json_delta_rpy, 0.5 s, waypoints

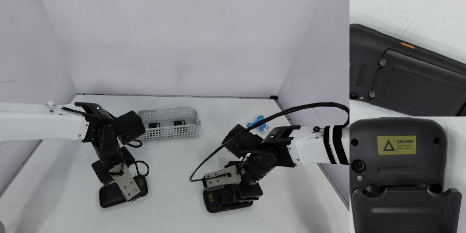R 196 -178 49, 7 18 -98, 98 16 10, 59. L 212 170 74, 3 -2 -100, -65 76 -3, 0. Camera -86 4 589, 76 0 -65, 2 -100 2

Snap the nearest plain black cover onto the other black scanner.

{"right": {"position": {"x": -0.6, "y": -2.2, "z": -9.6}, "rotation": {"roll": -0.9, "pitch": 0.7, "yaw": 0.3}, "grip": 0.51}, "left": {"position": {"x": -8.2, "y": 7.7, "z": -28.1}, "rotation": {"roll": 0.1, "pitch": 0.4, "yaw": 0.1}}}
